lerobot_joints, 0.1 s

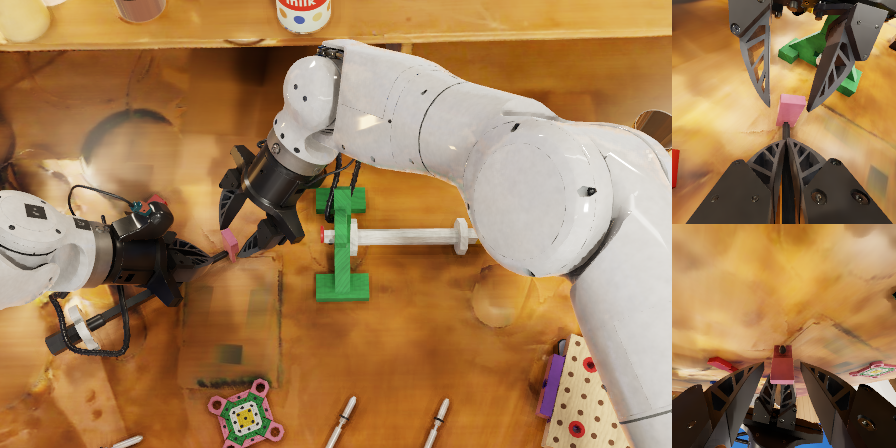R joints 1 -103 -62 -43 -91 18 -57, 418 162 52, -30 53 -79, -86 -52 -2, 45. L joints -23 -37 74 -98 -86 -5 -23, 394 204 21, 23 -60 -77, -83 -53 16, 10. Camera 94 39 784, 42 -1 -91, -4 -100 0
{"right_j1.pos": 0.9, "right_j2.pos": -103.1, "right_j3.pos": -62.3, "right_j4.pos": -42.5, "right_j5.pos": -91.3, "right_j6.pos": 17.9, "right_j7.pos": -56.9, "right_grip.pos": 50, "left_j1.pos": -23.0, "left_j2.pos": -37.1, "left_j3.pos": 73.7, "left_j4.pos": -98.1, "left_j5.pos": -86.0, "left_j6.pos": -5.5, "left_j7.pos": -23.2, "left_grip.pos": 11}

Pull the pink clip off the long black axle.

{"right_j1.pos": 0.1, "right_j2.pos": -103.4, "right_j3.pos": -62.2, "right_j4.pos": -41.9, "right_j5.pos": -91.4, "right_j6.pos": 17.7, "right_j7.pos": -56.7, "right_grip.pos": 52, "left_j1.pos": -23.0, "left_j2.pos": -37.1, "left_j3.pos": 73.7, "left_j4.pos": -98.1, "left_j5.pos": -86.0, "left_j6.pos": -5.5, "left_j7.pos": -23.2, "left_grip.pos": 0}
